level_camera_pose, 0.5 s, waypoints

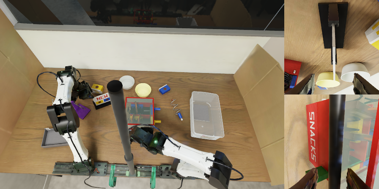R 26 853 295, -13 81 57, 1 -58 82, 34. L -309 850 541, 39 91 17, -40 0 92, 44. Camera 1008, 2 84 54, 100 -2 0
R506713324487581557501442582034 L423713385539591517460500592044

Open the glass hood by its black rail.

R506711325488580558501442581000 L423712385539591517460500592045
